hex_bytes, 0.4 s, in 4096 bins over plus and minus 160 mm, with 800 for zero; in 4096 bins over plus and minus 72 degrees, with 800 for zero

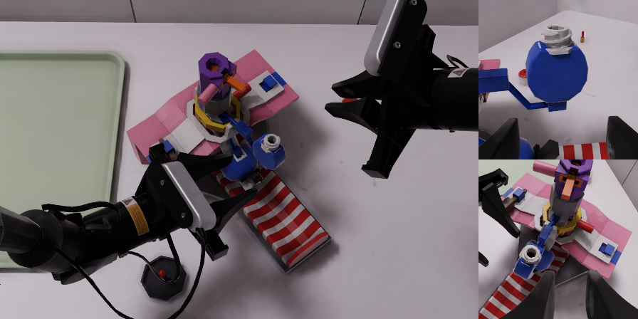R 105 585 350, -67 64 38, 37 -17 92, 18. L -15 720 318, 84 23 50, 52 -2 -86, 52. Camera 864, -1 90 43, 100 1 0

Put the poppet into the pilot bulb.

800800800800800800D068048007FC8067F98067A0
